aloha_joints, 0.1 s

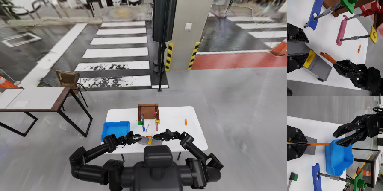R joints -10 -47 35 -109 -21 10 47, 369 -36 178, 12 89 -43, 99 -11 4, 1. L joints -46 77 -80 -125 49 11 -12, 369 108 190, 34 -74 -59, -92 -39 -4, 21. Camera -84 47 1376, 65 1 -76, -2 -100 -3
[-0.810, 1.342, -1.392, -2.180, 0.848, 0.190, -0.201, 0.20, -0.173, -0.813, 0.605, -1.898, -0.360, 0.176, 0.822, 0.01]

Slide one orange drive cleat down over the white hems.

[-0.883, 1.276, -1.370, -2.118, 0.791, 0.246, -0.386, 0.19, -0.168, -0.807, 0.595, -1.899, -0.357, 0.184, 0.825, 0.00]
